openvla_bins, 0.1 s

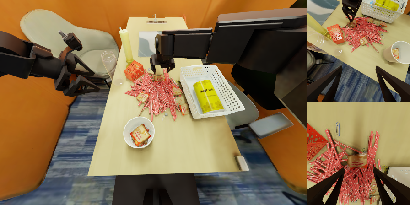R 42 -172 544, -1 40 92, 99 -14 7, 71. L -211 -76 340, 53 15 84, 49 75 -44, 82. Base. Camera 444, 1 -51 -86

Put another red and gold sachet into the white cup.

128 128 129 129 128 128 183 128 128 128 128 128 128 208 128 128 128
